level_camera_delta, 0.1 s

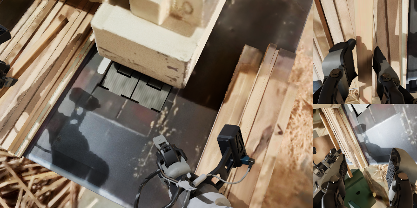R 15 543 99, -28 70 65, 35 71 -61, 59. L -382 663 310, 23 94 27, 83 -5 -55, 22. Camera 764, 0 94 34, 100 0 0

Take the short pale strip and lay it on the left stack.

R500500500500500500501 L509510532501493503478
